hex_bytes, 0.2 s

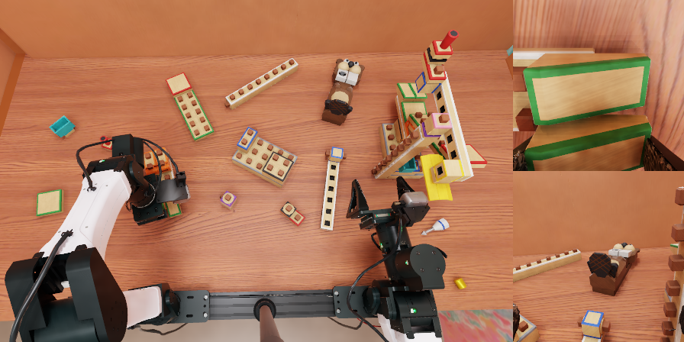R 262 607 189, -11 4 99, 99 10 11, 96. L -257 744 174, 0 100 -1, 30 -1 -95, 63. Camera 796, 0 94 34, 100 0 0

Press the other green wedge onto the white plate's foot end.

800800800800800800010800800800800800800C41
